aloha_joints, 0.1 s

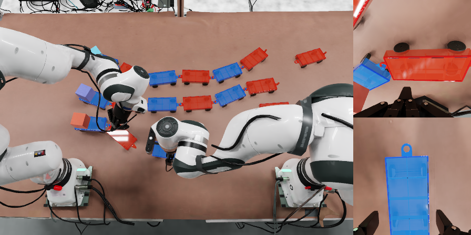R joints 86 26 -6 -119 5 144 -3, 99 50 67, 0 0 -100, 98 -18 0, 89. L joints 13 18 -61 -143 19 111 -21, 198 325 95, -38 48 -79, -71 -70 -8, 0. Camera -93 17 1041, 34 1 -94, 0 -100 -1
[0.235, 0.319, -1.061, -2.488, 0.324, 1.934, -0.369, 0.00, 1.501, 0.450, -0.112, -2.075, 0.083, 2.514, -0.059, 0.99]

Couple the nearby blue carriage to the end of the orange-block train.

[0.210, 0.353, -1.028, -2.483, 0.357, 1.949, -0.392, 0.01, 1.492, 0.451, -0.105, -2.087, 0.078, 2.528, -0.081, 1.00]
